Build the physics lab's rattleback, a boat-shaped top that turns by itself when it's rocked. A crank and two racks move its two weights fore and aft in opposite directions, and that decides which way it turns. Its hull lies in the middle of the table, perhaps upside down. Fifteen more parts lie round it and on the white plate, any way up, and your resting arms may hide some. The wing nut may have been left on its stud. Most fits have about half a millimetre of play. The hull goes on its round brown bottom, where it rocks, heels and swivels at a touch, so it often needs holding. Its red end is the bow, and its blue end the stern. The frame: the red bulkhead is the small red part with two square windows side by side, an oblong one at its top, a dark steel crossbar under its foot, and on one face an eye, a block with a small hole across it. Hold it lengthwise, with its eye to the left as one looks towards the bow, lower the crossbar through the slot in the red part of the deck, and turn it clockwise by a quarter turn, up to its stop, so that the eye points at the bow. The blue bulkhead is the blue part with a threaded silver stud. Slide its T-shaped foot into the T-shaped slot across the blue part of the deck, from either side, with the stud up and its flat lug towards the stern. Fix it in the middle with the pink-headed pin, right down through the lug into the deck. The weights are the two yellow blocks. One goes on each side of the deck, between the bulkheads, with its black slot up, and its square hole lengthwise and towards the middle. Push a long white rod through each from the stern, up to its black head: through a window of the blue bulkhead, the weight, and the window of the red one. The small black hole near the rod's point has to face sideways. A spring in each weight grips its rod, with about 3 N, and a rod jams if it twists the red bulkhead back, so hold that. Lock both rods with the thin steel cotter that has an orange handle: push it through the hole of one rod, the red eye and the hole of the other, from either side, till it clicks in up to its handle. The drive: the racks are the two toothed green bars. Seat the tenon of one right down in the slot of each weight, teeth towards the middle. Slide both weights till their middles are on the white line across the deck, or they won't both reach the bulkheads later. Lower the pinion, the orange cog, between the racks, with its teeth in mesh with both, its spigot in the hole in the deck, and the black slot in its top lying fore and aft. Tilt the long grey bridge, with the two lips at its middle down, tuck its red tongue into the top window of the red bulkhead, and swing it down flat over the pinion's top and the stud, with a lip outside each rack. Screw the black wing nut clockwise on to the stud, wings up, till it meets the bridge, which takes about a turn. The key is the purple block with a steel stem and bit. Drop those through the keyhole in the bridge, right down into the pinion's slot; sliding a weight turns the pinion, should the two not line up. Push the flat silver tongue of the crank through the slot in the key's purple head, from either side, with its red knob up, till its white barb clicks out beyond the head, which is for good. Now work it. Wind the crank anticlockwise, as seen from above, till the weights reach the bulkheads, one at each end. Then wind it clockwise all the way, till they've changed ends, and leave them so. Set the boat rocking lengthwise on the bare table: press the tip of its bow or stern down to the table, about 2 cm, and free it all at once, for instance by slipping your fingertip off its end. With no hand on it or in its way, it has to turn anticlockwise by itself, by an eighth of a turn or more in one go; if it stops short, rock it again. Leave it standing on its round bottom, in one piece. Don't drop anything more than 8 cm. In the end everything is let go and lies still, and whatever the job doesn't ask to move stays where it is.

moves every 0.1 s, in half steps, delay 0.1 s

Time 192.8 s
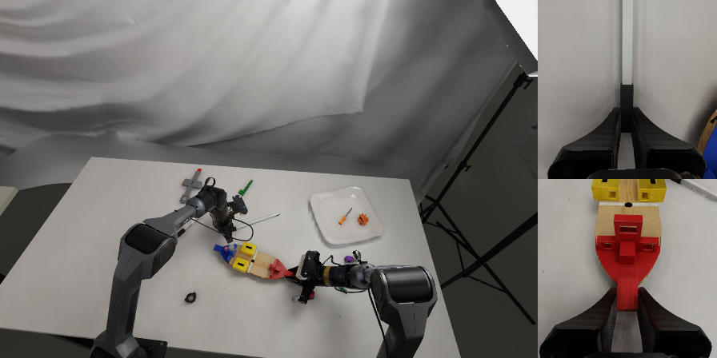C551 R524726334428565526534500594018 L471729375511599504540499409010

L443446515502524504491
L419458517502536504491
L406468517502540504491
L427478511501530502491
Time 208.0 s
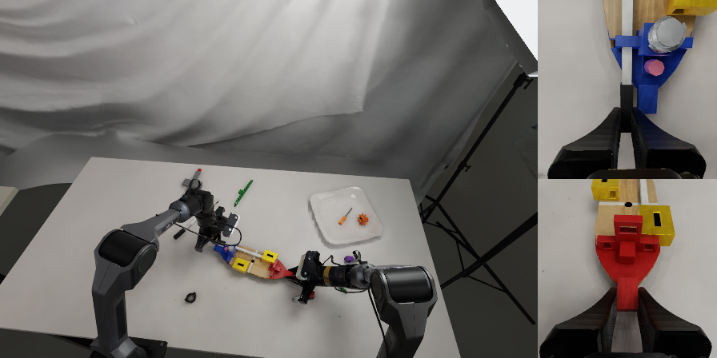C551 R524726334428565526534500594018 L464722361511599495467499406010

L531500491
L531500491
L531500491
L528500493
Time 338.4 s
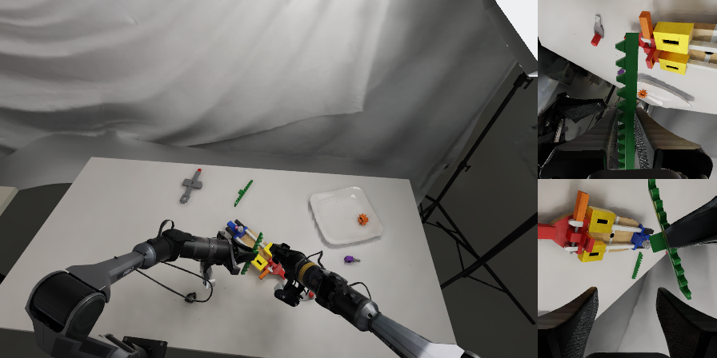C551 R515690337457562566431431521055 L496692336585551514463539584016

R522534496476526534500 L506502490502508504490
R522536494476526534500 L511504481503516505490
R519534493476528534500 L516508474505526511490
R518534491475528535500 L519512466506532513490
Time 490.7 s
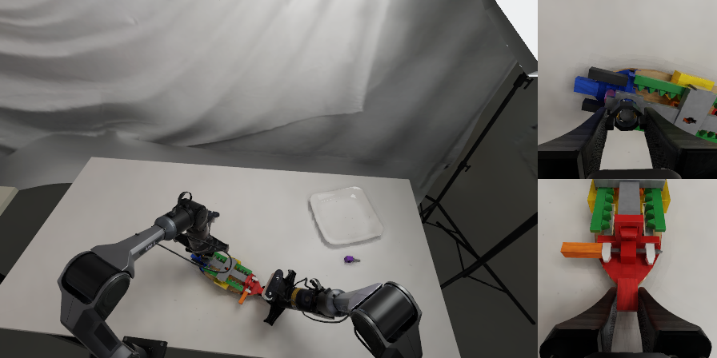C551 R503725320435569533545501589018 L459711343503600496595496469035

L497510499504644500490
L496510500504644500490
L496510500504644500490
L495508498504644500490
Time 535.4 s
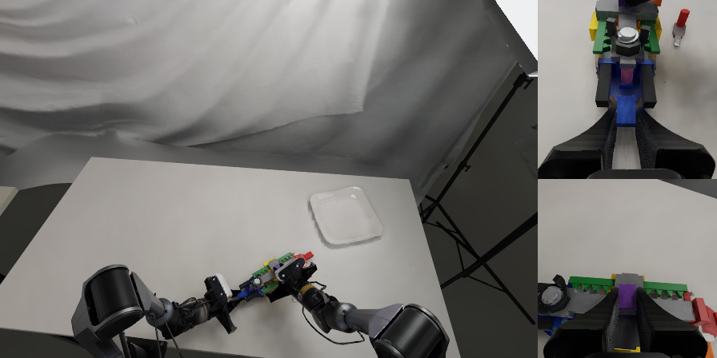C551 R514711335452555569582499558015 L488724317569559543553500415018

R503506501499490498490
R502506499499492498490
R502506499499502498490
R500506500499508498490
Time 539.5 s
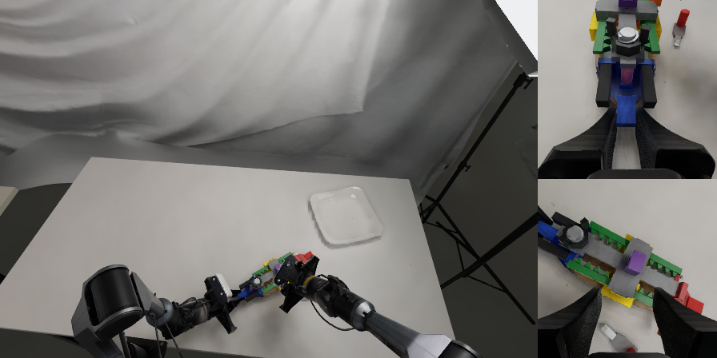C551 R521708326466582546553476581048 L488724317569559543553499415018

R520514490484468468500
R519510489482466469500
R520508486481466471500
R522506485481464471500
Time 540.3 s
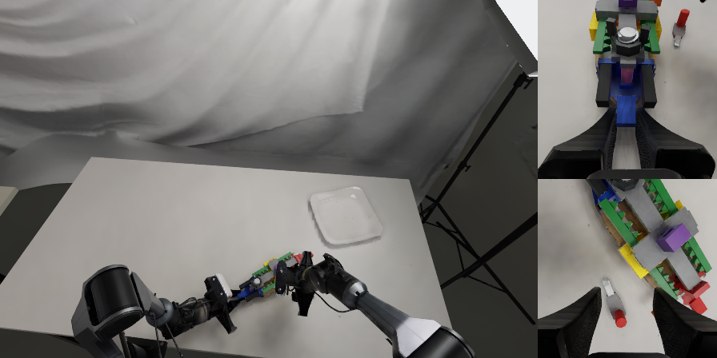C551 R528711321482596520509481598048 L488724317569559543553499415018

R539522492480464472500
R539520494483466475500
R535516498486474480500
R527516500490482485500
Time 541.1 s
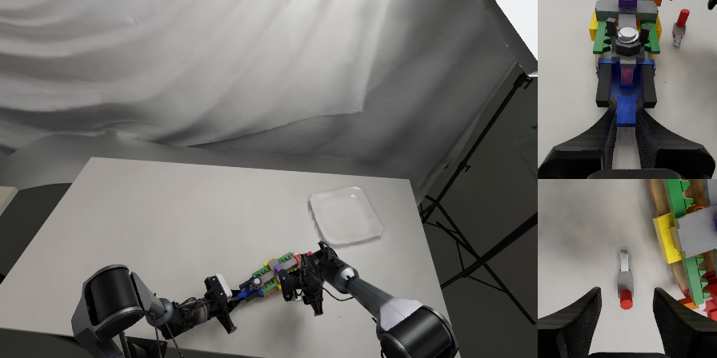C551 R535717318496600503481496598048 L488724317569559543553499415018

R515516504496492493500
R513514505496492493500
R512510505497496495500
R509506505
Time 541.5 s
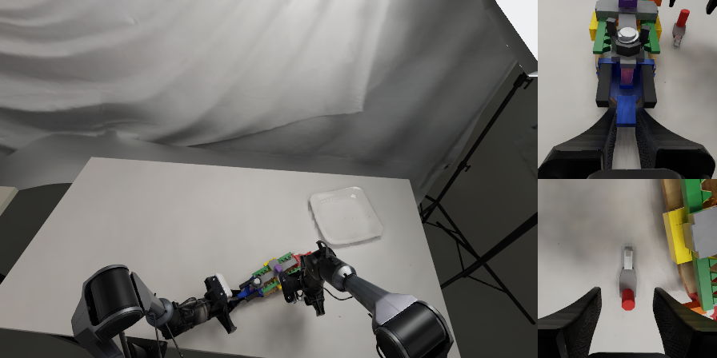C551 R536719318498600501477499597048 L488724317569559543553499415018

R507502505
R507502505
R507502505
R505502506
R504500505
hold
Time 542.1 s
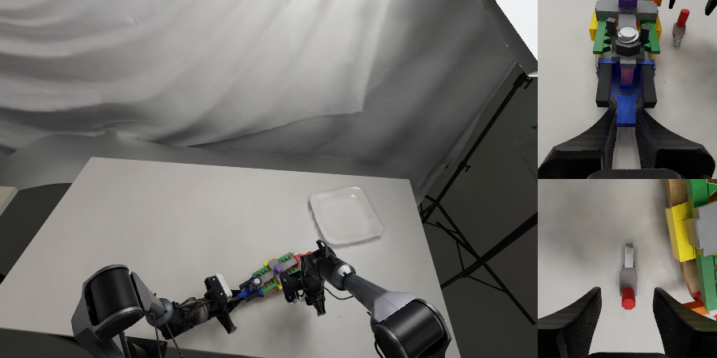C551 R537720318499600500477500597048 L488724317569559543553499415018

hold
hold
hold
hold
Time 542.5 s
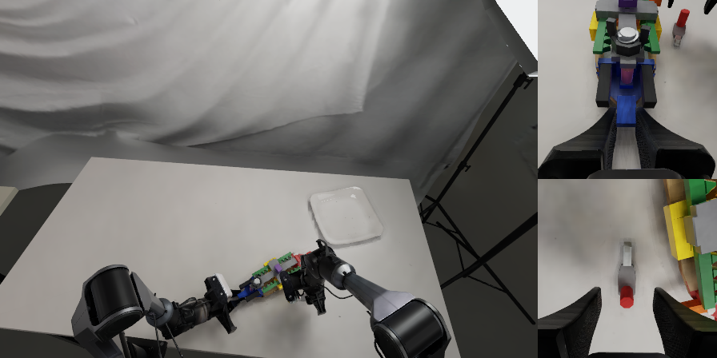C551 R537720319500600500477500597048 L488724317569559543553499415018

R499520498500500500487
R497534499500500500487
R497538499502500499492
R496538500
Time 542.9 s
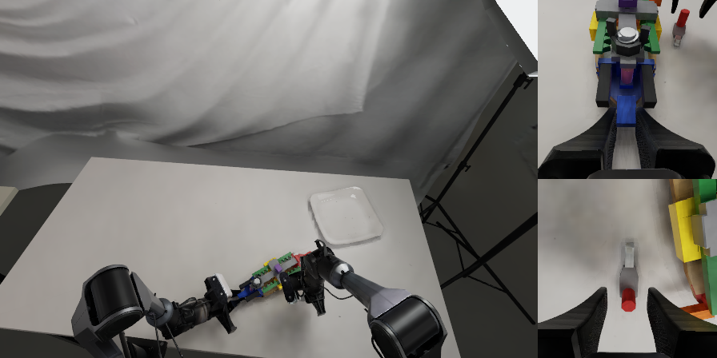C551 R538722318501600499477501597037 L488724317569559543553499415018

R496534500
R496530497
R496520497
R496518497
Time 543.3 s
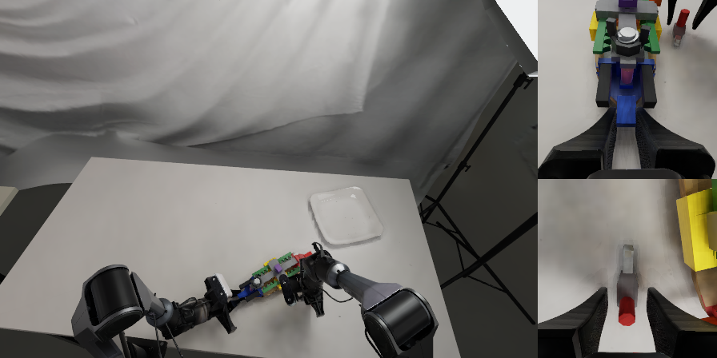C551 R538727319501600499476501597036 L488724317569559543553499415018

R496520497
R496524495
R496524495
R496518495
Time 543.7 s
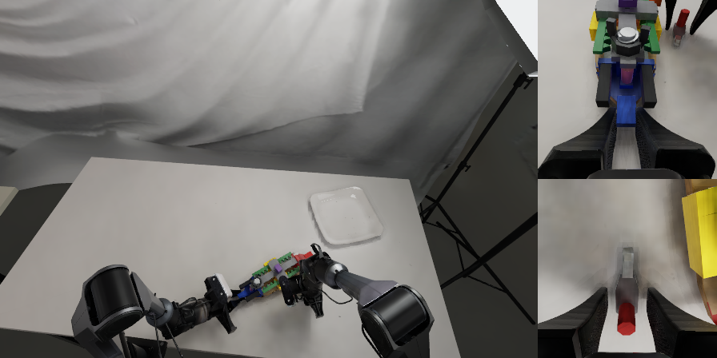C551 R538730319501600499476501597036 L488724317569559543553499415018

R496512497
R498508496
R498506496
R497506495
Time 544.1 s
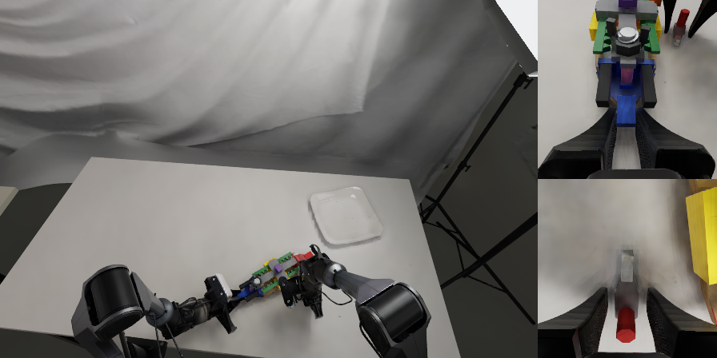C551 R538731319501600500476500597036 L488724317569559543553499415018

R497506495
R498506496
R498506496
R498506496
R497506495
R496508493
R496508493501500502473
R497508495499502503473
R496508497501502502485
R497508499501502502489
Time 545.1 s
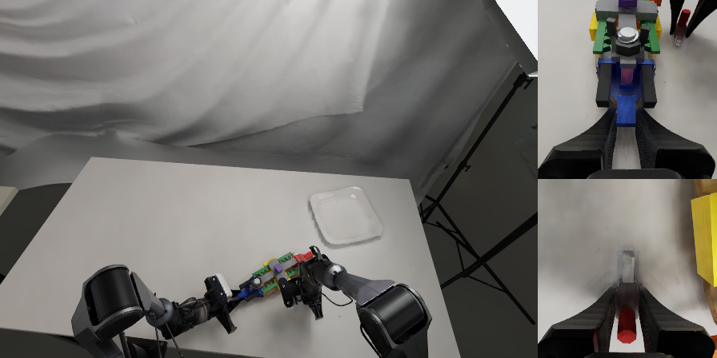C551 R538731318501600500476500597021 L488724317569559543553499415018

R497508499501502502489
R497508499501502502489
R497508499
R497508499
R497508499
R496508497
R496508497
R497508499
R497508499
R497508499
R499490498
R500470500
R502446513502500499490
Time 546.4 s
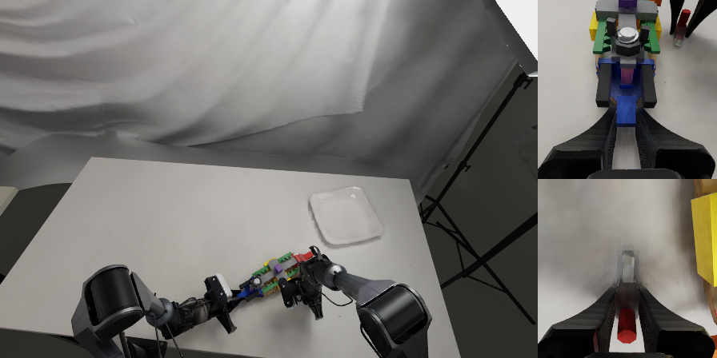C551 R537730318501600500476500597021 L488724317569559543553499415018

R503424525504496498490
R505408547505492496490
R507398559505486493490
R498412568505476493490
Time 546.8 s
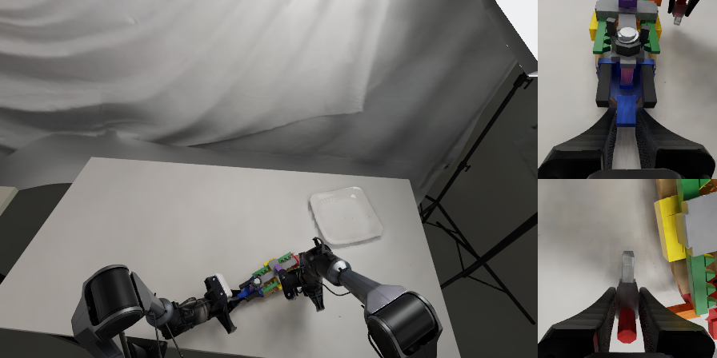C551 R537720323502600502474498597021 L488724317569559543553499415018

R489428568504470494490
R489454550500474496490
R482476540496474497490
R476490534496474497490
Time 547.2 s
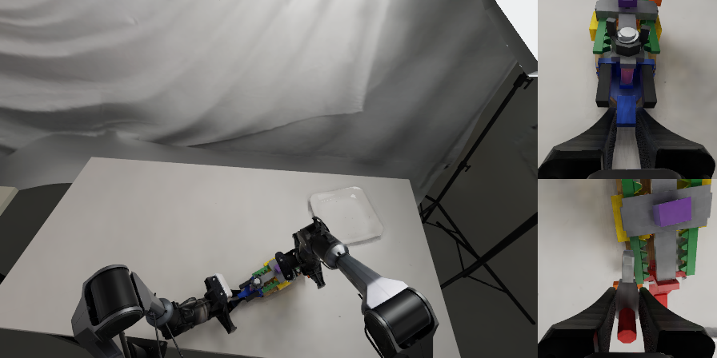C551 R535710334504600505460496592021 L488724317569559543553499415018

R474494533497474499490
R477494522498480501490
R479498517498484501490
R479502512496486502490
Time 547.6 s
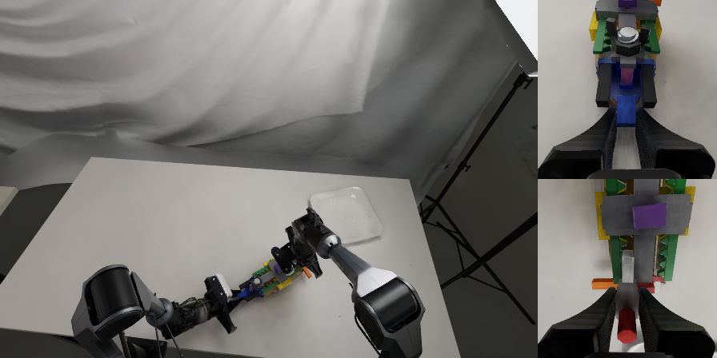C551 R532710339504600505450498586021 L488724317569559543553499415018

R480502510498488501490
R481502507498490501490
R481500507498490501490
R480500510498490501490
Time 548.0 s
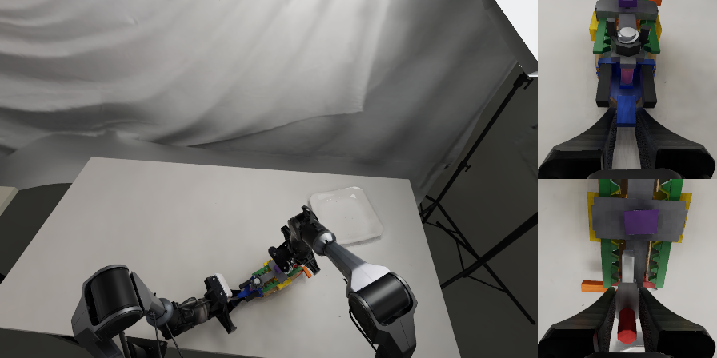C551 R530712341504600505445498583021 L488724317569559543553499415018

R482500509499490503490
R485498505499492503490
R489496501
R489494501
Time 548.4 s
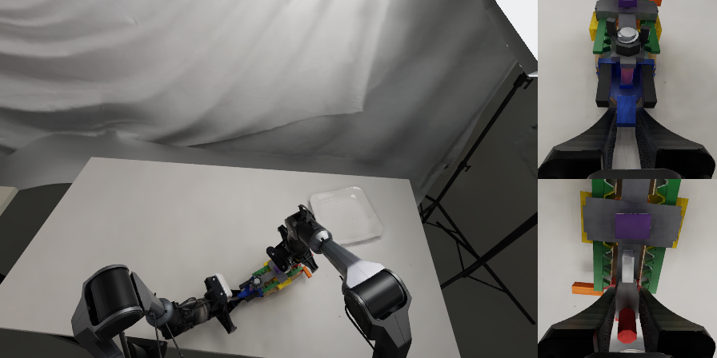C551 R529713343504600504441499581021 L488724317569559543553499415018

R491492500
R491492500
R491492500
R493494499
R496494500
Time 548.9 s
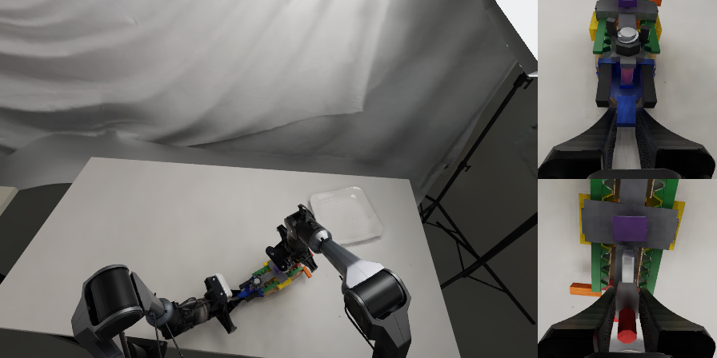C551 R528713343503600505440498580021 L488724317569559543553499415018

R499496498
hold
hold
hold
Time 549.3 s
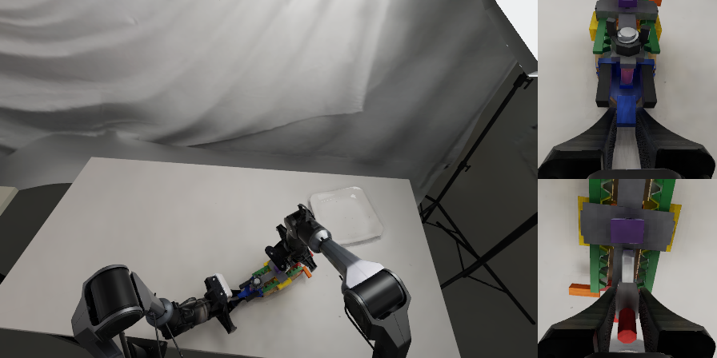C551 R527712343503600504440498580021 L488724317569559543553499415018

R501498497501502497490
R500496496503502496490
R498496496505504497490
R500496496507504496490
R503498496505504497490
R502502499
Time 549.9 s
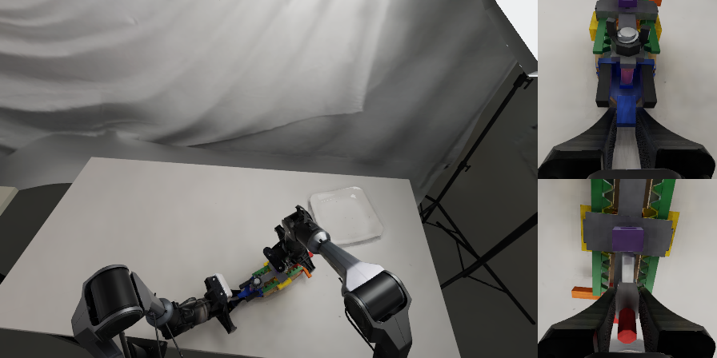C551 R526712341503600505441498581021 L488724317569559543553499415018

R500502500
hold
R500502500
hold
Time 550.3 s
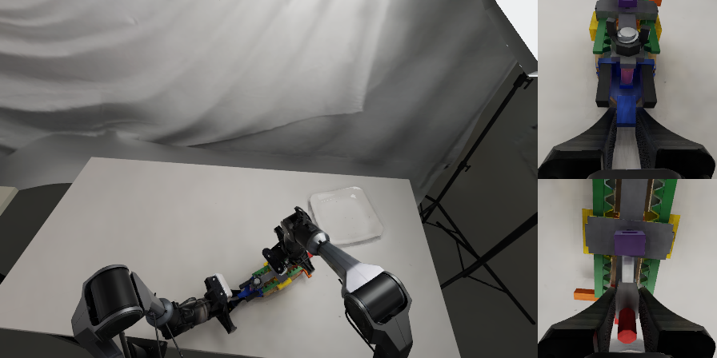C551 R526711341504600505441498581021 L488724317569559543553499415018

R500502500
hold
R499502498
R497502499
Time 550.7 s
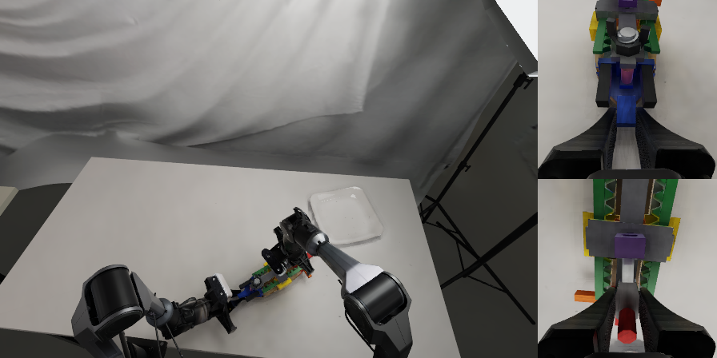C551 R525712340504600505441498581021 L488724317569559543553499415018

R496502497
R495502498
R496502497
hold
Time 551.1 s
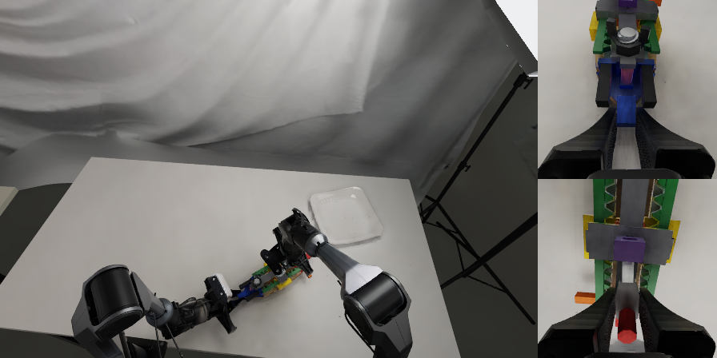C551 R525712340504600506442498581021 L488724317569559543553499415018

hold
hold
R495502498505502497490
R490504494508504494490
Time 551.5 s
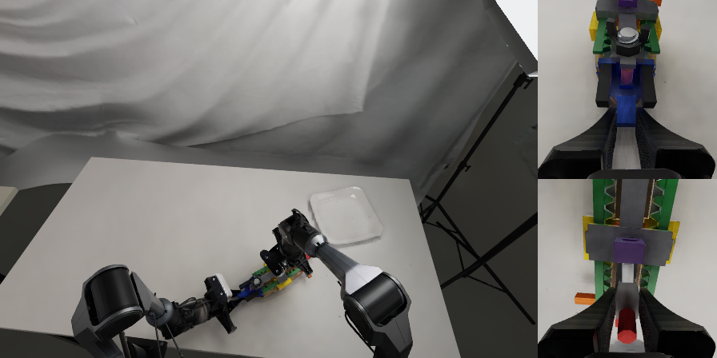C551 R524712340504600506442497581021 L488724317569559543553499415018

R490504494506504495490
R489504492
R488506490
R488506490
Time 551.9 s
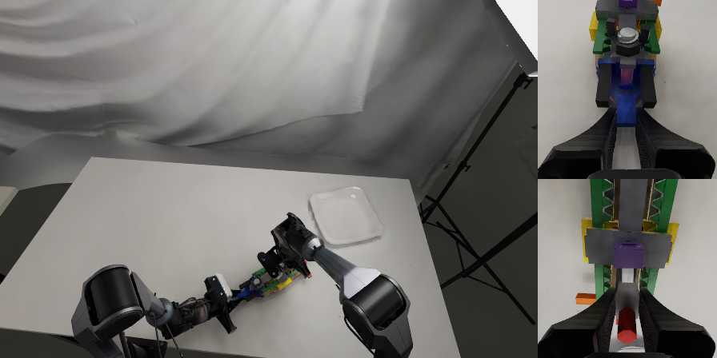C551 R523711339508599510443497582021 L488724317569559543553499415018

R488506488502500499490
R485506487
R485508487
R482508486
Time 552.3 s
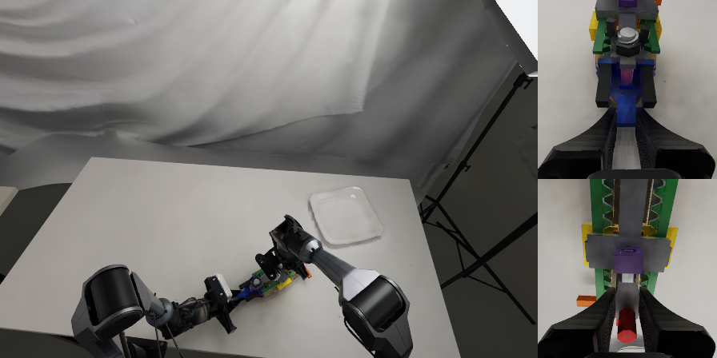C551 R523711338509599511443496582021 L487724317569559542553500415018

R479508484
R473508482
R472508478 L503498501
R475510481 L504496503
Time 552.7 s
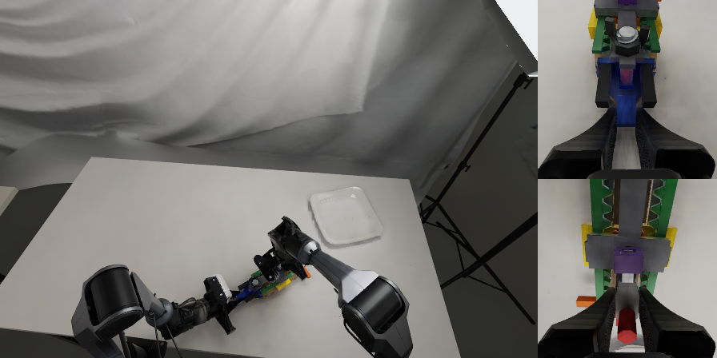C551 R522711338510599512443495582021 L487725317568560542553500415018

R476510483 L505494502
R479510484 L506494504
R479510484 L506494504
R479510484 L506494504
R479510484 L506494504
R479510484 L505494502
R479510484 L505494502
R479510484 L504494503
R479510484 L504496503
R479510484 L504496503
R479510484 L504496503
R479510484 L504496503
R479510484 L504496503
R479510484 L504496503
R479510484 L504496503
R479510484 L504496503
R479510484 L504496503
R479510484 L503496501
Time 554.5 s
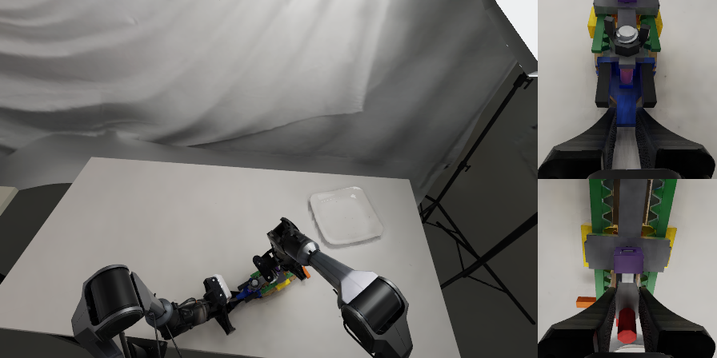C551 R521711338510599513443495582021 L487725317568560542553500415018

R479510484 L503498501
R479510484 L503496501
R479510484 L503498501
R479510484
R479510484
R472510480491498504490
R469512477488498503490
R469512477488498503490
R464510476489498505490
R459510471492498506490
R456510470492498506490
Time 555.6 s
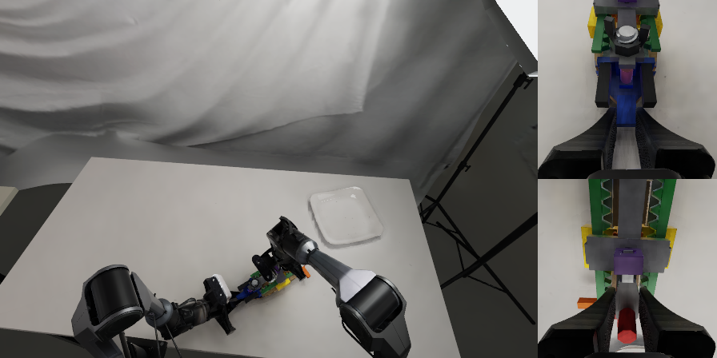C551 R521711338511599511444497583021 L487725317568560542553499415018

R453510467492498506490
R456510468492498506490
R456510470492496506490
R456510470492496506490 L503498501
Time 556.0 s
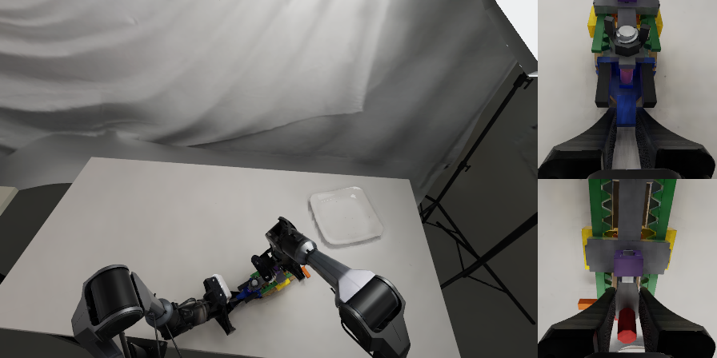C551 R521711337511599511444497583021 L487725317568560542553499415018

R456510470492496506490 L503496501
R459510471492496506490 L504496503
R459510471493496508490 L504496503
R460510473493498508490 L504496503
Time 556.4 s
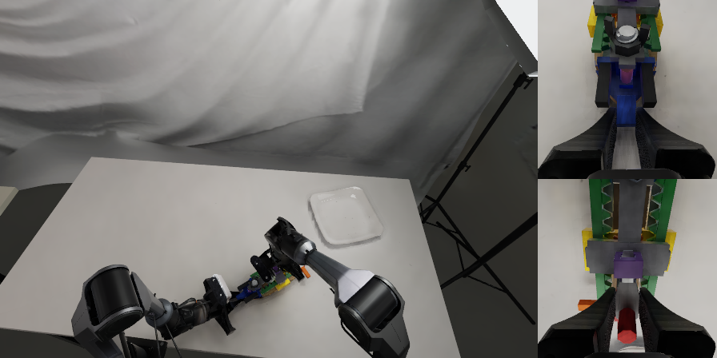C551 R520711337511599511444497583021 L486725317568561542553499415018

R462510472493498508490 L504496503
R463510474493498508490 L504496503
R467510478494498505490 L504496503
R472508480494498505490 L504496503
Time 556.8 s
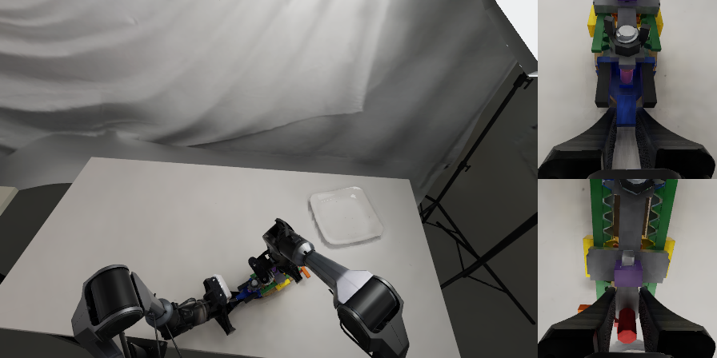C551 R519711336510599510443497582021 L486725317568561542553499415018

R472508478494498505490 L504496503
R480508487494498505490 L504496503
R488508493493498508490 L504496503
R489508492493500508490 L504496503
R494508496493500508490 L504496503
R500508500495500507490 L504496503
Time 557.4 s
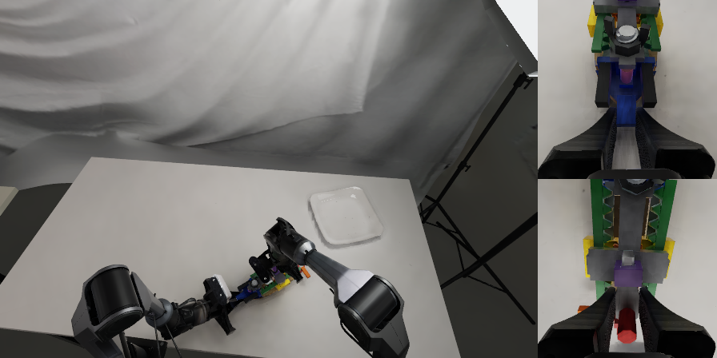C551 R519712336509599509443498582021 L486725317568561542553499415018

R504508503495498504490 L504496503
R507508505495500504490 L504496503
R512508505 L504496503
R515508508 L501496502
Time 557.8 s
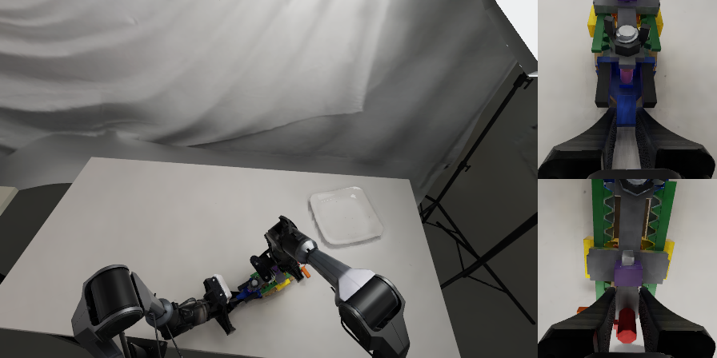C551 R519712336507600507443498582021 L487725317568561542553499415018

R512506507
R510506506
R507506505
R507506505
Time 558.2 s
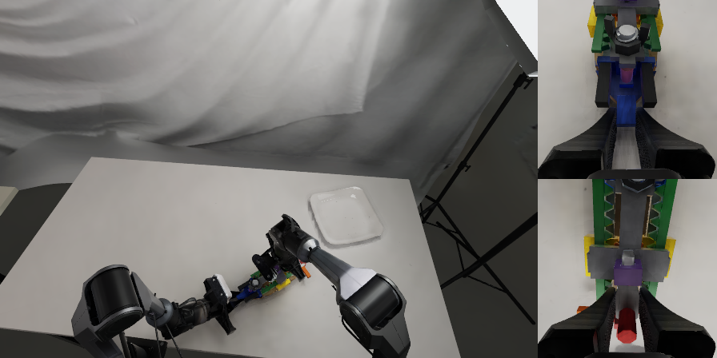C551 R520712337506600506443498582021 L487725317568561542553499415018

R507506505
R507506505
R506506504
R505506502
R505504502
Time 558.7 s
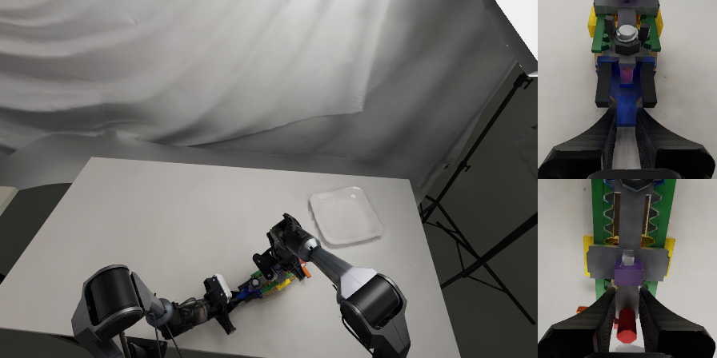C551 R520712337505600506443498582021 L487725317568560542553499415018

R503504501
R503504501
hold
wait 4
R502502499500500500521
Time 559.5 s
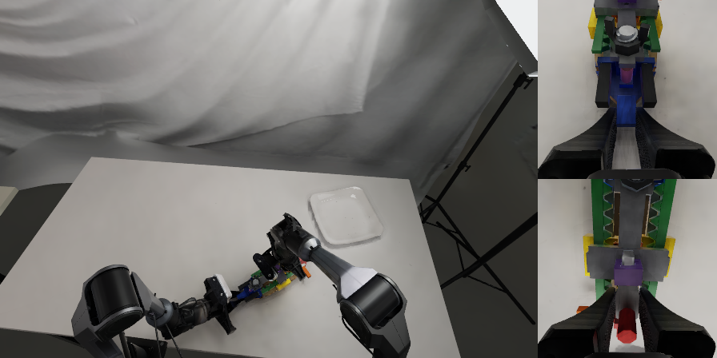C551 R520712337505600506443498582021 L487725317568560542553499415018

R502502499500500500521
R500500500500498500515
R494494501
R494492501
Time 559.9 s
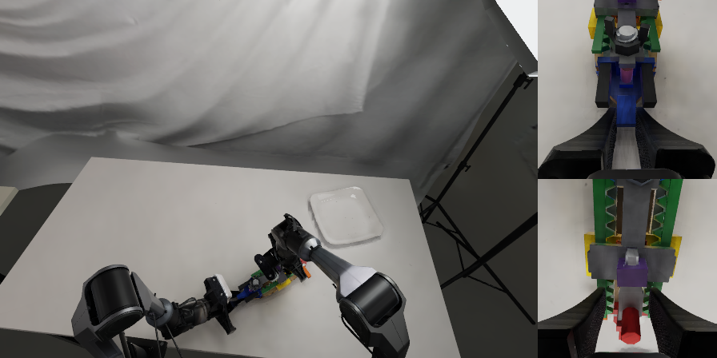C551 R521714337506600505444499583040 L487725317568560542553499415018

R495492503
R495492503
R497486504501502502500
R500480504500506504500
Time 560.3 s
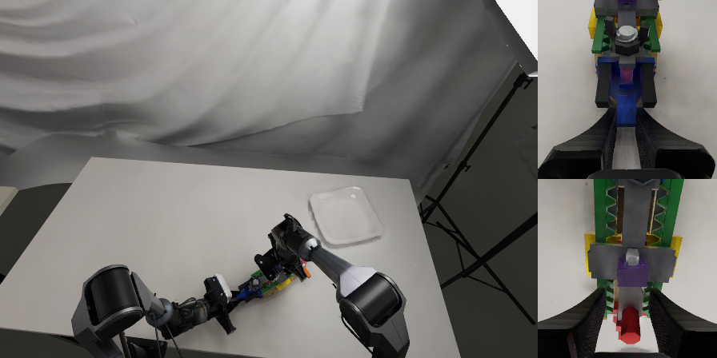C551 R521713337506600505443499582040 L487725317568560542553499415018

R505476506498518510500
R510476506495530513500
R511480504494540519500
R508484503493546521500
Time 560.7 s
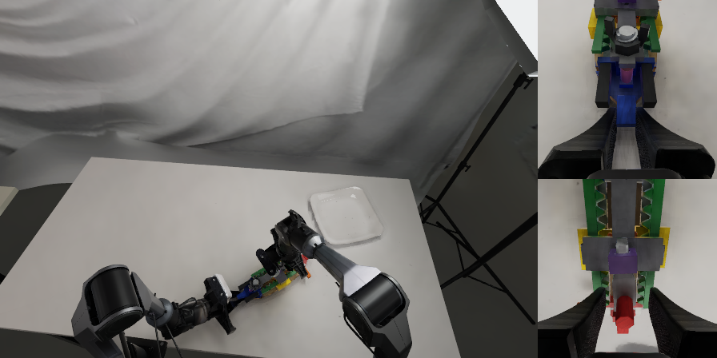C551 R522711339502600505450496586040 L487725317568560542553499415018

R504488500492548524500
R504494498492550524500
R500498496492550524500
R498500496494550523500
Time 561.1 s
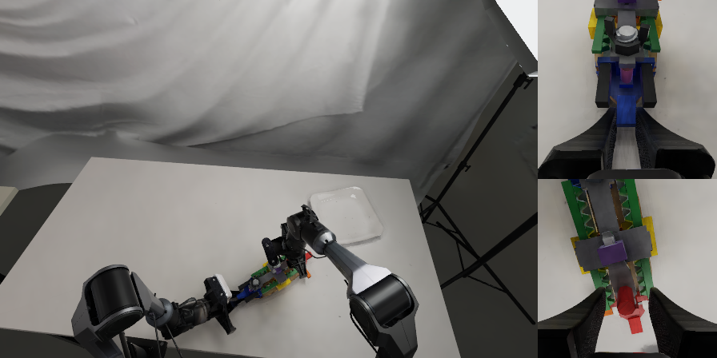C551 R523709339492600502472495596040 L487725317568560542553499415018

R496500497494550523500
R495500498494550525500
R496500500494548525500
R496500500494548525500
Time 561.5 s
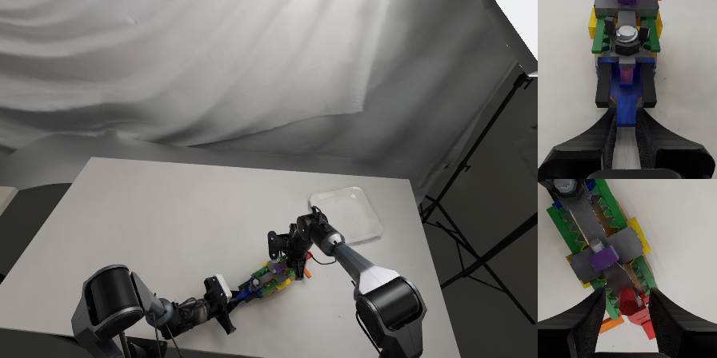C551 R523710339482598503497496600040 L487725317568560542553499415018

R496498502494542521500
R496498502495538518500
R498496501497526513500
R497496499498518510500
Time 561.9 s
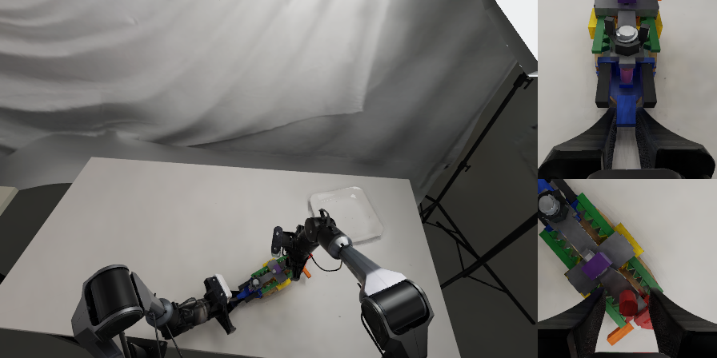C551 R522710339473596506517499598040 L487725317568560542553499415018

R499496498498510505500
R499498498498508505500
R500498500499506503500
R500498500499506503500
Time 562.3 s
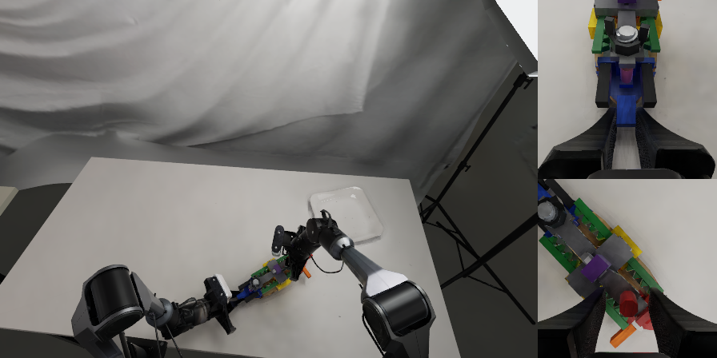C551 R522710339472596506521500598040 L487725317568560542553499415018

hold
hold
hold
hold
